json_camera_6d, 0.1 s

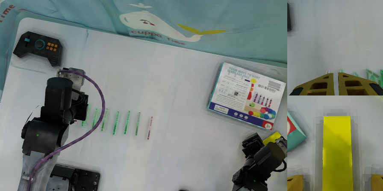R 391 169 1057, 51 -27 82, 56 82 -7, 61. L -190 -5 918, 8 -38 92, 98 19 -1, 0. Camera 1087, 1 -9 -100
{"right": {"position": [0.391, 0.169, 1.057], "rotation": [0.653, -0.496, -0.572, 0.562, 0.824, -0.073], "gripper": 0.061}, "left": {"position": [-0.190, -0.005, 0.918], "rotation": [0.177, -0.902, -0.393, 0.981, 0.195, -0.006], "gripper": 0.000}}

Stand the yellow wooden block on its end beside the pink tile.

{"right": {"position": [0.400, 0.169, 1.061], "rotation": [0.643, -0.480, -0.597, 0.538, 0.838, -0.094], "gripper": 0.060}, "left": {"position": [-0.190, -0.005, 0.918], "rotation": [0.175, -0.903, -0.392, 0.981, 0.193, -0.007], "gripper": 0.000}}
